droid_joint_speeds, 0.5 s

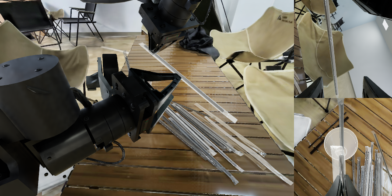R joints 45 115 125 -65 0 0, 353 45 273, 41 41 -82, 71 -70 0, 5. L joints -57 70 22 50 -11 -71, 232 10 243, 70 -72 4, -25 -19 95, 44. Camera 10 16 387, 80 11 -59, 12 -99 -2

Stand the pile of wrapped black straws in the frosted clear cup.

[0.00, 0.01, 0.01, -0.01, 0.00, 0.00, 0.97, 0.00, 0.01, -0.01, -0.05, 0.01, 0.01, 0.54]
